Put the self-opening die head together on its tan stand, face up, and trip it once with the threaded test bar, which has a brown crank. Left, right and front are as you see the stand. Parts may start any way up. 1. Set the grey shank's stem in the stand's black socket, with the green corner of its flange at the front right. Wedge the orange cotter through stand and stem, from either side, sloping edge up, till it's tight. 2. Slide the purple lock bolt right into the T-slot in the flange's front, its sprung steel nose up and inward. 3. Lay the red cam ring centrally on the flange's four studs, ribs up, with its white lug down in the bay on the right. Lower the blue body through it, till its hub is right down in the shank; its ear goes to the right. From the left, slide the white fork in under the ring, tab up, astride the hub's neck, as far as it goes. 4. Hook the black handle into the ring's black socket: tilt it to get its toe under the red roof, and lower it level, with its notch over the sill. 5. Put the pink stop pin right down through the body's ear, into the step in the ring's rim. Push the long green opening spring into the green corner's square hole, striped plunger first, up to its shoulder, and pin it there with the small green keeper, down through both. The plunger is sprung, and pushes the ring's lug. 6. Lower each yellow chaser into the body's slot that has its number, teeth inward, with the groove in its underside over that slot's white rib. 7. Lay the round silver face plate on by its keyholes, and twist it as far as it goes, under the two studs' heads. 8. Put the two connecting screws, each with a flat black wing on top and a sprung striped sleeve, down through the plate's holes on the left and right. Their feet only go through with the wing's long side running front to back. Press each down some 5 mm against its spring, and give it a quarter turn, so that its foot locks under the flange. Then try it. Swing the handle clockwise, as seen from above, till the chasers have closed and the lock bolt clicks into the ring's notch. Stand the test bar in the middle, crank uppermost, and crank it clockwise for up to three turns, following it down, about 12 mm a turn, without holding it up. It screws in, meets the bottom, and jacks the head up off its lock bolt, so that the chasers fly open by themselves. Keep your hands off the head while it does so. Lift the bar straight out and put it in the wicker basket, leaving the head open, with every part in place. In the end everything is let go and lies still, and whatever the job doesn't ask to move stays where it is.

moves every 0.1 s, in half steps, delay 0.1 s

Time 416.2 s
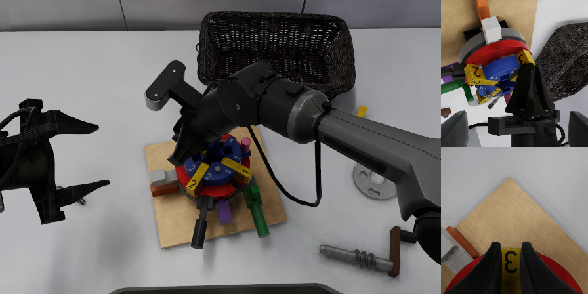C561 R485645337456586525549500587014 L461621315558568545477461589065

R499508501
R499510501
R497510503
R497512503
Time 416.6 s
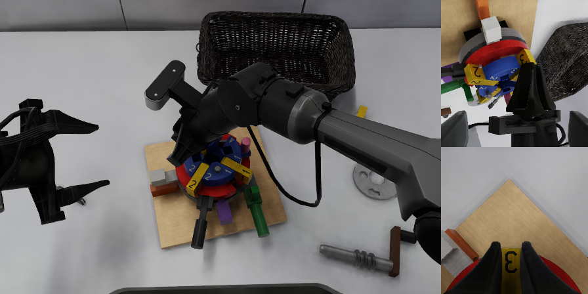C561 R485645337455586526549500587014 L461621315558568545477461589065

R497512503
R496514504
R497514503
R497514503
R497514503
R499514501
R499514501
R499514501
R499514501
R499514501
R499512501
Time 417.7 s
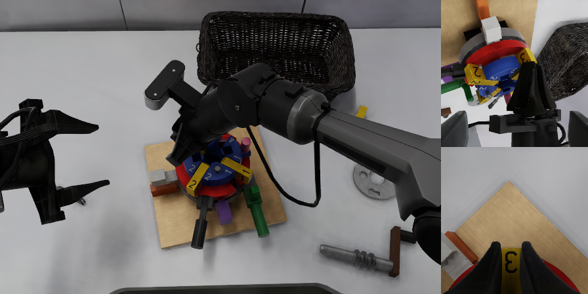C561 R484646338455586526550500587014 L461621315558568545477461589065

hold
hold
R500502500500502500527
R501502501500502500527
R503502500500502500521
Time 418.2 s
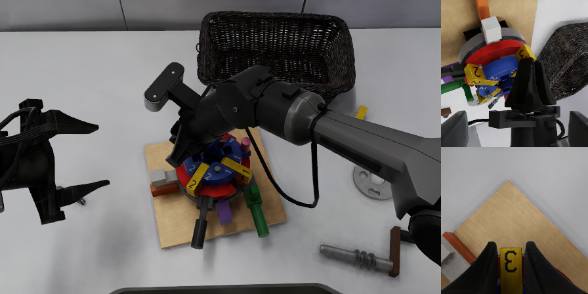C561 R484648338456586525550500587038 L461621315558568545477461589065

R503496500
R500492500
R500490500
R501490501
R507480498
R514470494
R528450490504498498500
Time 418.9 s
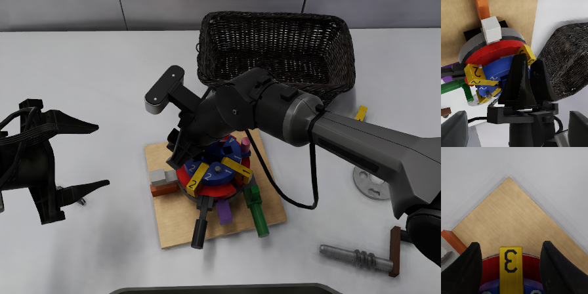C561 R485648337456586525550500587039 L461621315558568545477461589065

R538430488506496497500
R555420501518490492500
R570418515528484487500
R579428526534478480500
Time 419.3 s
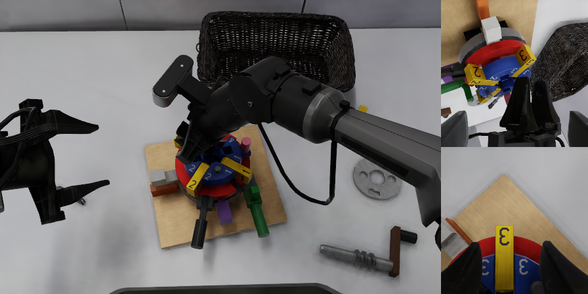C561 R491638338457585530546492589039 L461621315558568545477461589065

R581438530537476474500
R581460530535474470500
R581476530532474467500
R581492527528474463500
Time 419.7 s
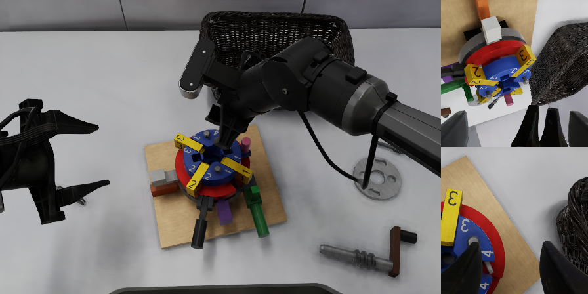C561 R503632343464584540530470591039 L461621315558568545477461589065

R578502527525474463500
R576508526522474461500
R575512524521474462500
R573516523519474461500
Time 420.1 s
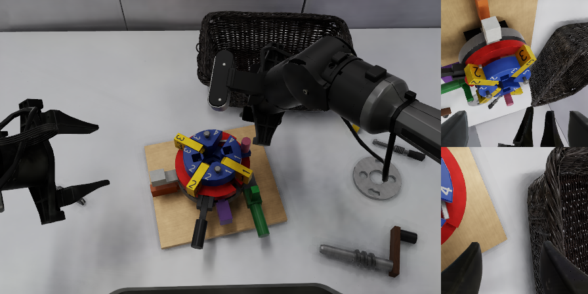C561 R515636348476586544508456590039 L461621315558568545477461589065

R572520522516472461500
R572520519514472461500
R570522518512470460500
R570524515509470460500
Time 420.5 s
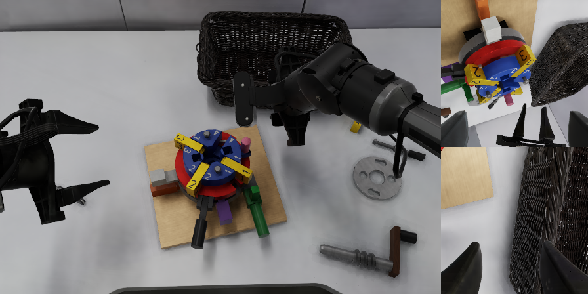C561 R526641351487588547483452586039 L461621315558568545477461589065

R570524515509470460500
R569526513506470460500
R569528511504468460500
R568528508502468459500
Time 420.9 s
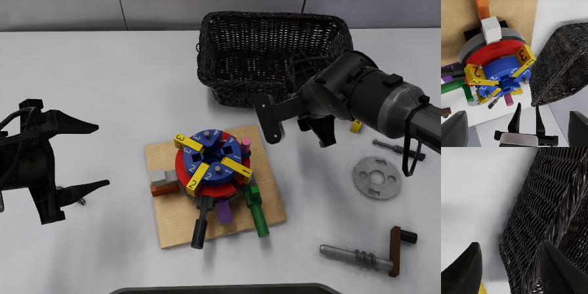C561 R537646353498588548458456579039 L461621315558568545477461589065

R568528505501468460500
R565526502499468462500
R565524502498466460500
R564524501495466461500
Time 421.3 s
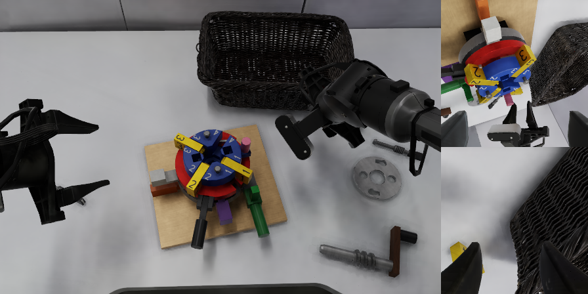C561 R547652353507588547436468570039 L461621315558568545477461589065

R562524500495466461500
R544516499497476473500
R540512498497478476500
R537510498498480479500
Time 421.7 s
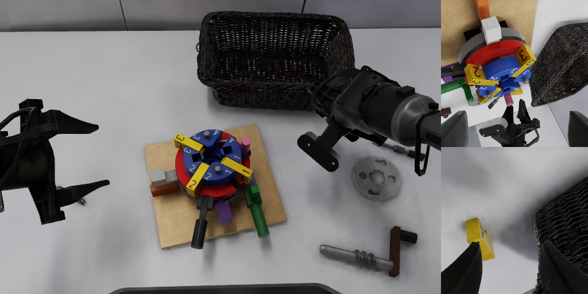C561 R556656353515587547420482558039 L461621315558568545477461589065

R535510497496480478500
R532510497496482480500
R527508497496486483500
R524506497496488486500
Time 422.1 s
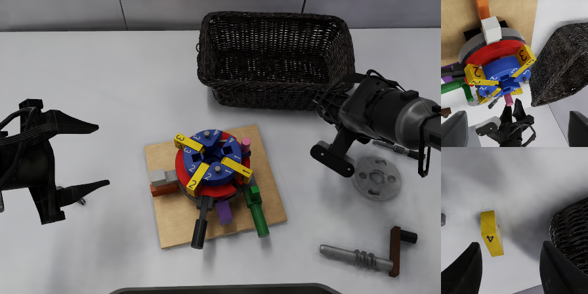C561 R560658352518587546414491551039 L461621315558568545477461589065

R522504496498490487500
R522504496498490487500
R522504496498490487500
R520502499497490489500
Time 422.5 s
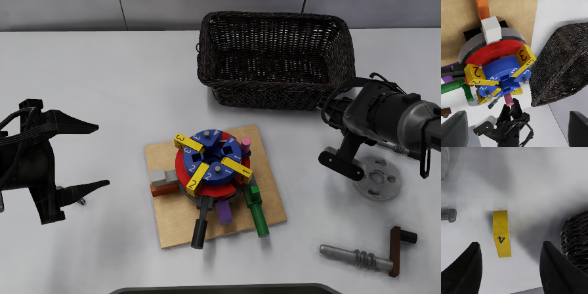C561 R562659352520586546411497546039 L461621315558568545477461589065

R514500499498494493500
R510498498
R507496498
R507496498
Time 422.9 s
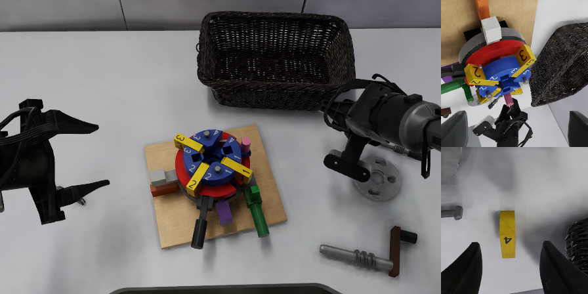C561 R563660352521586546410499543039 L461621315558568545477461589065

R507494498
R506494500
R506494500
R507494498
R506494500
R506494500
R506494500
R507494498
R507494498
R513514512500502497491
R520528523500504497491
R517526523501504499495
R511522526
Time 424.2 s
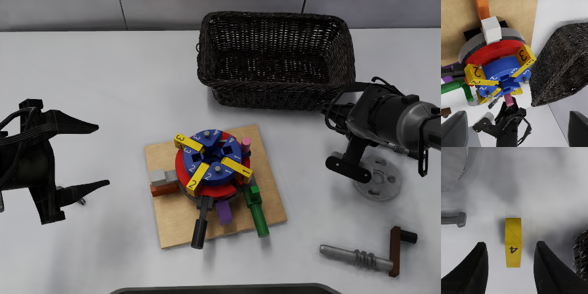C561 R565664353523587544410502543031 L461621315558568545477461589065

R508518526
R510518528
R508512524
R507506522
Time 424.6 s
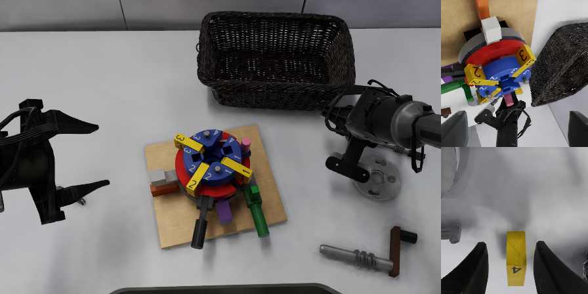C561 R567669356522587544410501543031 L461621315558568545477461589065

R505504518
R505504518
R505502515
R505502515
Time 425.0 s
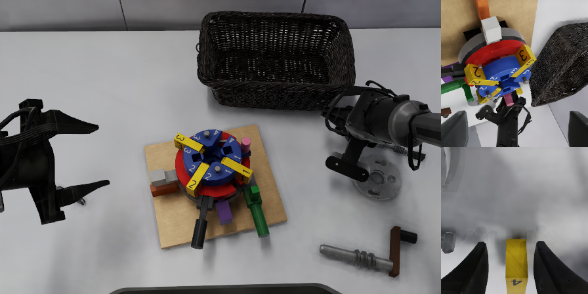C561 R567671357522587544410501543031 L461621315558568545477461589065

R504502517
R504500517
R504496514
R503494511
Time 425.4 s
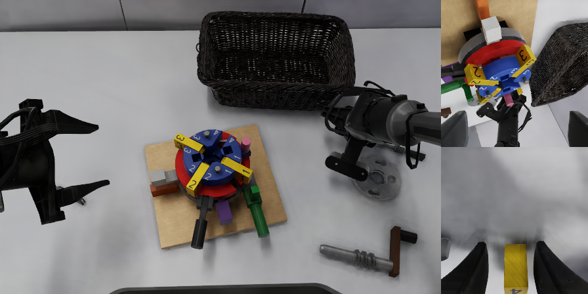C561 R568672358522587545410501543031 L461621315558568545477461589065

R503494508
R503494508
R502494507
R502494507
R502494507
R502494507
R502494507
R503494506
R503494506
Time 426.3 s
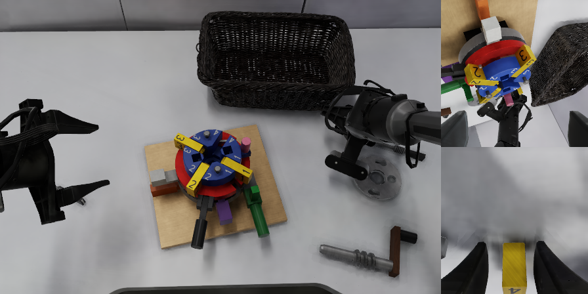C561 R568672359522586545410500543031 L461621315558568545477461589065

R503494506
R503494506
R503494506
R502494504501502499468
R502494504500502500468
R500496503500500500483
R500496503500500500487
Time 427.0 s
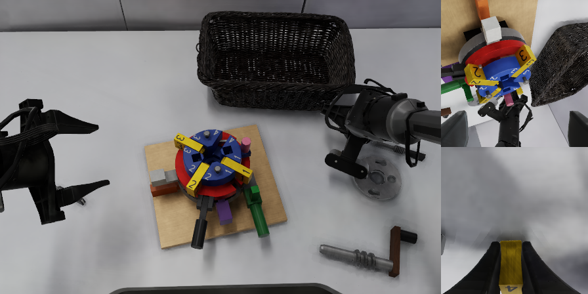C561 R568672359522586545410500544014 L461621315558568545477461589065

R500496500500500500487
R500496500500500500487
R503486500
R504474498500502497490
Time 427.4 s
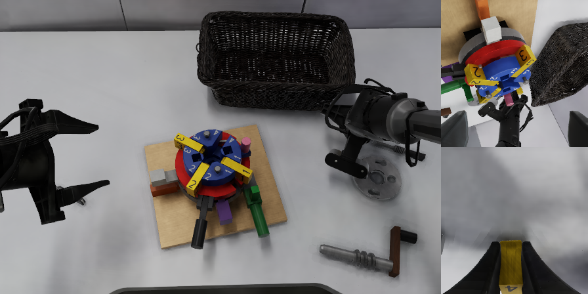C561 R568672359522586545410500543014 L461621315558568545477461589065

R504450498500504500490
R503424497503506503490
R504412498509518511490
R506412497512530519490
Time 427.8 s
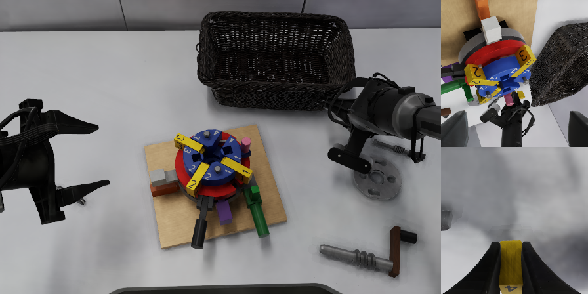C561 R568664359522586545411498546014 L461621315558568545477461589065

R510422495515540525490
R511428494517544526490
R511432491516544528490
R511434491516544528490
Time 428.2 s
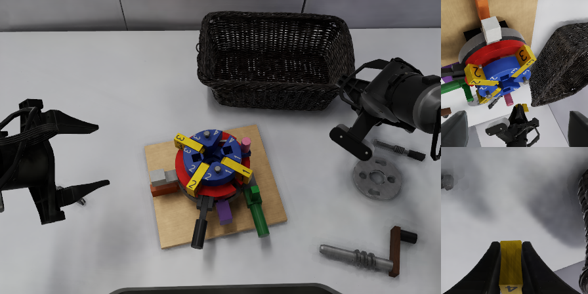C561 R569654359521585548424484562014 L461621315558568545477461589065

R512434489517544529490
R511434488516544530490
R509440487516544530490
R508444485513544530490
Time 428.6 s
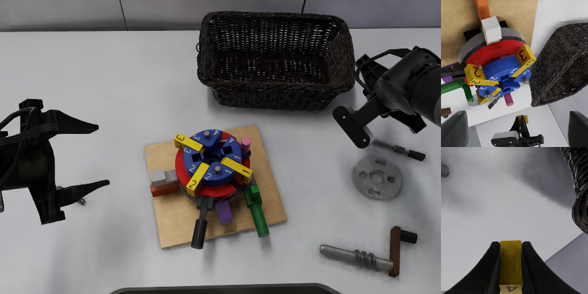C561 R571645357520585550444468576014 L461621315558568545477461589065

R505452483512544532490
R503458481510542533490
R503468479507542534490
R503474479506544532490
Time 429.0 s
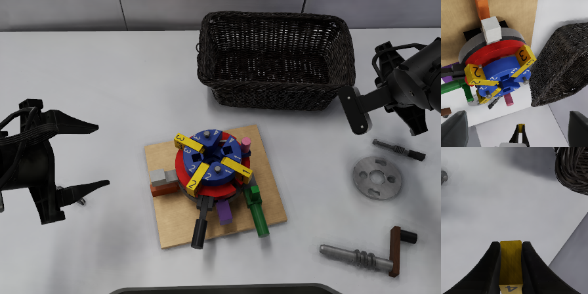C561 R572640355518585550468457585014 L461621315558568545477461589065

R502484477503544532490
R500490476502544534490
R499498475500544533490
R499504472497544533490
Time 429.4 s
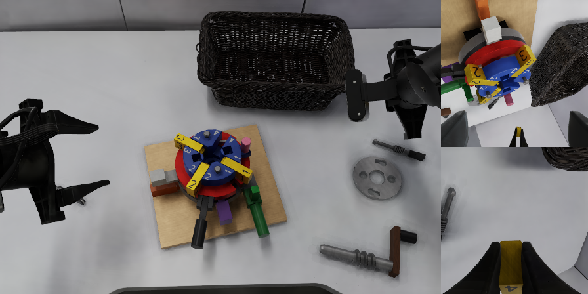C561 R572639352514587546500453588014 L461621315558568545477461589065

R497512468493544532490
R497518468492544530490
R494520468490544529490
R493524469490544529490
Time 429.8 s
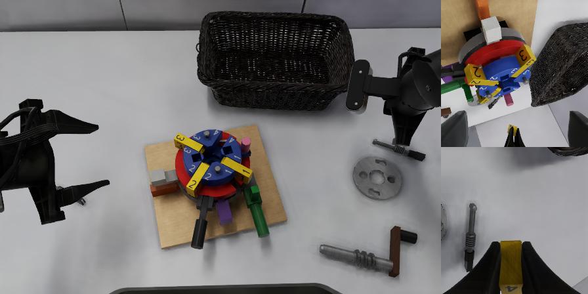C561 R572642349511591541524458587014 L461621315558568545477461589065

R493524469490546529490
R491526468487546529490
R491528468487546529490
R490530467486546528490
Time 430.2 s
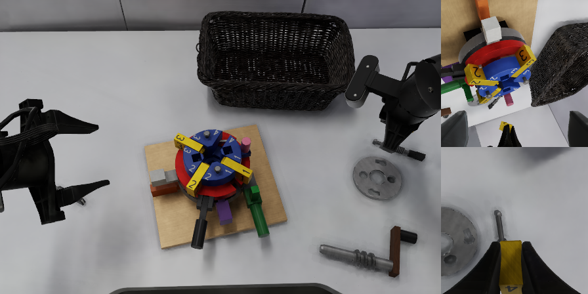C561 R571645345507593535550466580014 L461621315558568545477461589065

R490530467484546526490
R490528467486546525490
R490526467486546525490
R488526468484546523490
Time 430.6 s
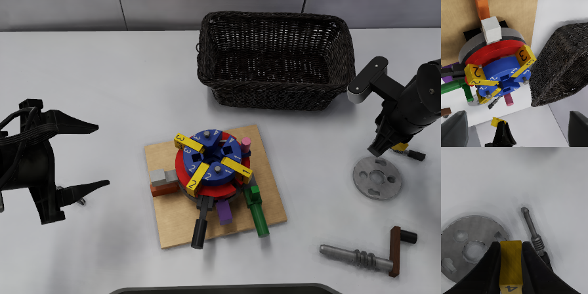C561 R570650341502596527574480564014 L461621315558568545477461589065

R487526467484546523490
R487524467483546525490
R487524467481546524490
R486522468483546522490
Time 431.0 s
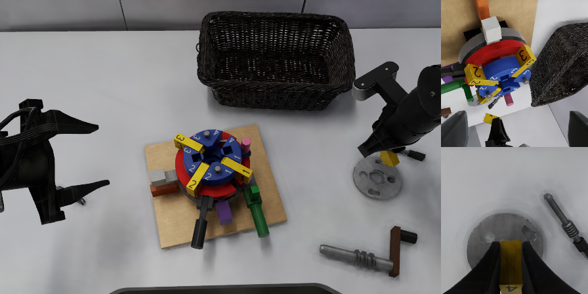C561 R569653337497598521588492547014 L461621315558568545477461589065

R484522467481548521490
R484522467481548521490
R484520467481548521490
R484520467480546519490
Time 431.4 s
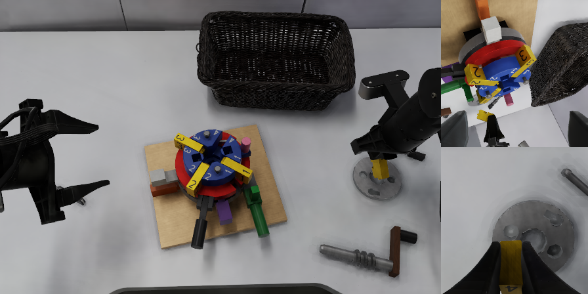C561 R567655334492599515597505523014 L461621315558568545477461589065

R484518467480546519490
R483516468480546519490
R483516468478546518490
R483516468478546518490
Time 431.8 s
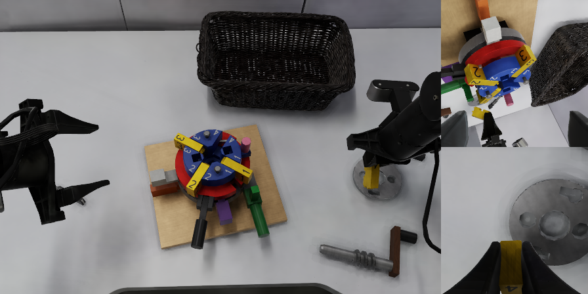C561 R564658331486598510599515497014 L461621315558568545477461589065

R483514468477546517490
R481514467475546518490
R480512468475546518490
R479512470475548518490
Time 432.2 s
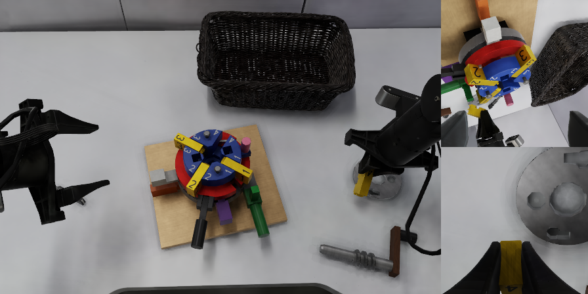C561 R562660328479598505593521471014 L461621315558568545477461589065

R479510470477546517490
R480510471475546515490
R480508471475546515490
R479508473475546515490
